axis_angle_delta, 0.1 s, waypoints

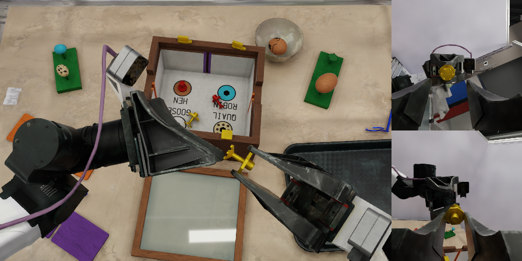R 147 -66 405, 29 81 52, 76 -52 39, 30. L 168 -13 404, 12 -96 25, -36 19 91, 58. Camera 0 2 855, 40 0 -92, -1 -100 0

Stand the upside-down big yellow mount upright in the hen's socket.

right position: -0.1 0.0 0.2; rotation: 0.28 -0.95 -0.16 0.8; gripper: 2.0
left rotation: 0.86 0.14 -0.50 0.4; gripper: 5.8
